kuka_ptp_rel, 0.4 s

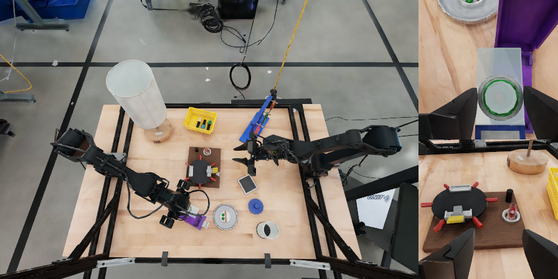R joints -6 75 22 27 0 1, 43 -99 130, 11 89 -44, 99 -12 0, 39. L joints -25 96 53 -14 -2 -3, -172 106 73, -21 -49 -85, -93 38 1, 37. Camera -253 6 932, 41 1 -91, 1 -100 -1

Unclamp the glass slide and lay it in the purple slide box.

R: PTP_REL {A1 0.22, A2 -0.09, A3 0.45, A4 -0.89, A5 0.16, A6 -0.14}
R: GRIP(40.0)
L: PTP_REL {A1 -2.57, A2 3.31, A3 -0.26, A4 3.43, A5 -0.17, A6 -0.28}
L: GRIP(27.0)
